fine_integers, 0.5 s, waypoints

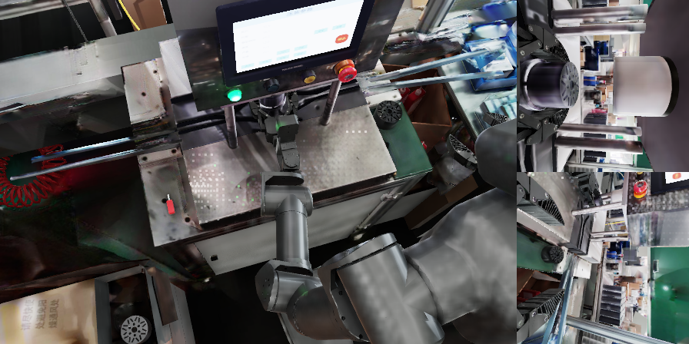R 263 -232 584, 95 14 -26, 15 -99 1, 105. L 595 116 487, 98 -21 0, -21 -98 0, 74. Camera 28 394 1423, 35 -15 -93, -40 -92 0
26327,-23214,58385,-24275,-1886,-18555,10520,59494,11566,48746,21069,-2180,21157,7397

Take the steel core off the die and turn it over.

26327,-23214,58385,-24275,-1886,-18555,10520,58604,11735,51505,21136,-2171,21074,6000
